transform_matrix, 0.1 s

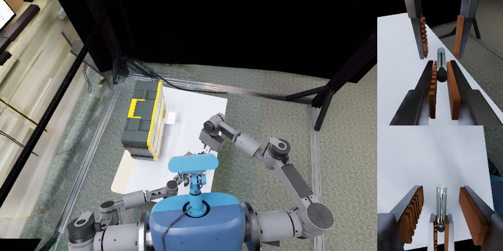R 433 -109 100, -17 17 -97, -69 -72 -1, 30. L 405 -82 101, 66 -63 -41, -69 -72 0, 8. Camera 5 23 1284, 45 -3 -89, -8 -100 -1
right matrix: 0.703 -0.692 -0.167 0.433 -0.670 -0.722 0.172 -0.109 -0.239 -0.008 -0.971 0.100; gripper: 0.030
left matrix: 0.294 -0.693 0.659 0.405 -0.285 -0.721 -0.631 -0.082 0.912 -0.002 -0.409 0.101; gripper: 0.008

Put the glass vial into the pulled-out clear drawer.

right matrix: 0.704 -0.691 -0.167 0.435 -0.669 -0.723 0.172 -0.115 -0.239 -0.009 -0.971 0.108
left gripper: 0.003
